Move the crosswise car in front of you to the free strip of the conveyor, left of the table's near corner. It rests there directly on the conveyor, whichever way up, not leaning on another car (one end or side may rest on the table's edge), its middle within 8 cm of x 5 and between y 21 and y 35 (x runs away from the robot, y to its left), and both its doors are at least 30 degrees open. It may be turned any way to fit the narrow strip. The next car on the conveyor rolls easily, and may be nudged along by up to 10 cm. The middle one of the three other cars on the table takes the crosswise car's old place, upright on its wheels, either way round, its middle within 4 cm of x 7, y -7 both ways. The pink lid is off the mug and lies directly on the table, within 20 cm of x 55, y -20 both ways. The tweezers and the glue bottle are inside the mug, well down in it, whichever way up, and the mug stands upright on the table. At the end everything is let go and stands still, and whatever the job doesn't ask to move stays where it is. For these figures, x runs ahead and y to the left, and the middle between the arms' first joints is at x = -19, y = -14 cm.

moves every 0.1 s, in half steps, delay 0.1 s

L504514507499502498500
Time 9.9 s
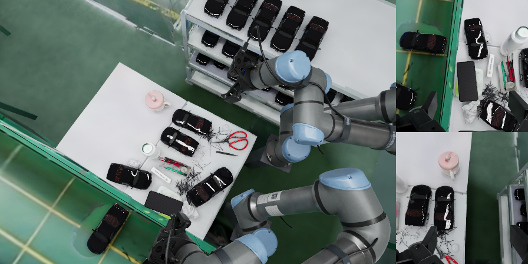C579 R524701334456588520542501591087 L471699210456588520541500591087

L519550529498508492500
L542600558494518483500
L569648582490526476500
L598682595486534471500
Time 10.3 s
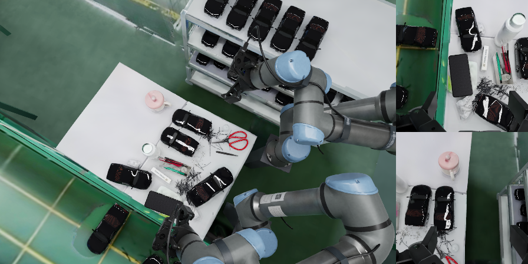C579 R524701334456588520542501591087 L475711217464591521547499588087

L624702595482538469500
L650706583476542469500
L661700561473542473500
L662682536473540477500
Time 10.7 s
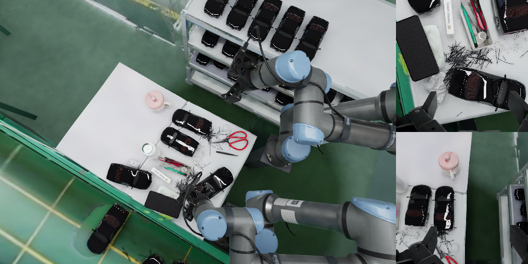C579 R524701334456588520542501591087 L499747233487598515567497574087

L647654515476534483500
L617616498479528488500
L575570494486518494500
L531530496494508496500
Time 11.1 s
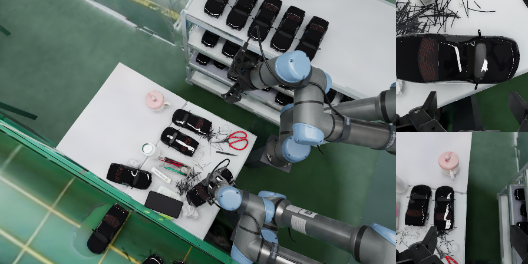C579 R524701334456588520542501591087 L524774236499600502581500559087

L506506499
hold
hold
hold
